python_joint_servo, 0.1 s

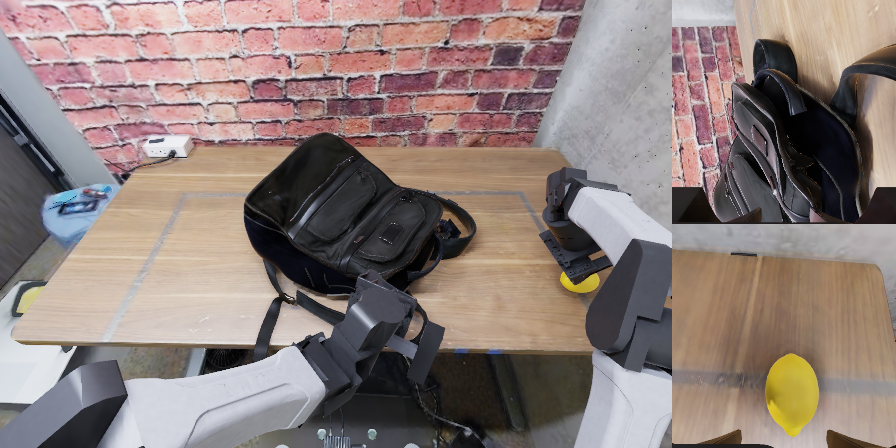R joints -18 132 114 -54 40 62, 451 -476 67, 3 -68 -73, -100 -6 2, 73. L joints -50 96 49 20 -21 80, 362 -32 138, 80 -42 -42, -38 19 -91, 41. Camera 38 22 641, 69 1 -72, 1 -100 -1
right.servo_j([-0.310, 2.307, 1.982, -0.939, 0.699, 1.083])
right.gripper.move(0.073)
left.servo_j([-0.879, 1.671, 0.855, 0.344, -0.359, 1.388])
left.gripper.move(0.041)

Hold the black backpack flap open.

right.servo_j([-0.314, 2.307, 1.972, -0.926, 0.696, 1.075])
left.servo_j([-0.877, 1.683, 0.852, 0.353, -0.360, 1.391])
left.gripper.move(0.042)
